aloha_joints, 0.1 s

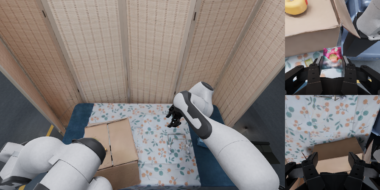R joints -5 -20 11 -131 31 110 38, 438 -98 371, -2 42 -91, -100 -4 0, 60. L joints 112 -13 -48 -142 -22 99 119, 195 504 209, 0 -57 -82, -100 -6 4, 38. Camera -50 63 1132, 68 0 -74, 2 -100 1
[1.957, -0.222, -0.837, -2.472, -0.392, 1.721, 2.074, 0.45, -0.080, -0.353, 0.190, -2.295, 0.536, 1.928, 0.656, 0.71]

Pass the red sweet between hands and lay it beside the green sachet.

[1.949, 0.350, -0.811, -2.370, -0.128, 1.887, 1.913, 0.33, -0.081, -0.353, 0.191, -2.295, 0.536, 1.927, 0.656, 0.71]
